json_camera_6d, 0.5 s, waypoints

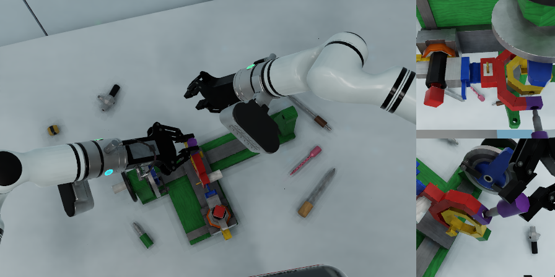R -20 -73 943, -59 9 80, -66 -63 -42, 25. L -34 10 908, 77 -13 62, -35 -90 25, 16. Camera 1063, 0 -27 -96
{"right": {"position": [-0.020, -0.073, 0.943], "rotation": [-0.463, 0.774, -0.432, -0.659, -0.627, -0.415], "gripper": 0.025}, "left": {"position": [-0.034, 0.010, 0.908], "rotation": [-0.528, 0.415, 0.741, -0.354, -0.901, 0.252], "gripper": 0.016}}

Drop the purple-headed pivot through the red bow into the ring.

{"right": {"position": [-0.021, -0.073, 0.943], "rotation": [-0.462, 0.773, -0.434, -0.659, -0.627, -0.416], "gripper": 0.024}, "left": {"position": [-0.034, 0.011, 0.911], "rotation": [-0.528, 0.416, 0.741, -0.355, -0.900, 0.253], "gripper": 0.000}}
